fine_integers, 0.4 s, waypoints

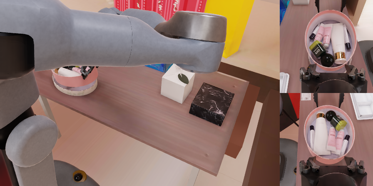R 363 31 105, 1 43 -90, 100 3 2, 77. L 357 219 78, 3 -61 -79, -100 -3 -2, 78. Camera -146 -555 782, 57 39 -73, 56 -83 0
36348,3074,10547,-19512,-20171,-4626,7684,35664,21933,7822,18742,-18307,6535,7786

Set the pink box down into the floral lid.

35572,4750,11295,-19116,-20231,-4772,7490,35507,19918,9187,18127,-18253,7063,7550
